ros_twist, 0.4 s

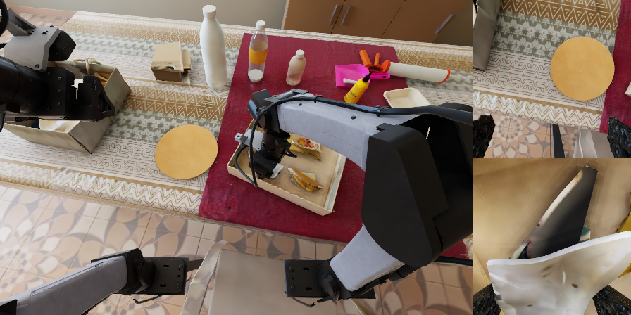R 294 -93 29, -3 -2 -100, 83 -56 -1, 76. L 275 275 296, 45 -1 -89, 0 -100 1, 94. Camera 47 -3 556, 46 1 -89, 2 -100 0

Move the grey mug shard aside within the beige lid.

right_twist: {linear: {x: -0.002, y: -0.080, z: 0.084}, angular: {x: 0.02, y: -0.03, z: 0.36}}
right_gripper: {position: 0.070}
left_twist: {linear: {x: 0.000, y: 0.000, z: 0.000}, angular: {x: 0.00, y: 0.00, z: 0.00}}
left_gripper: {position: 0.094}
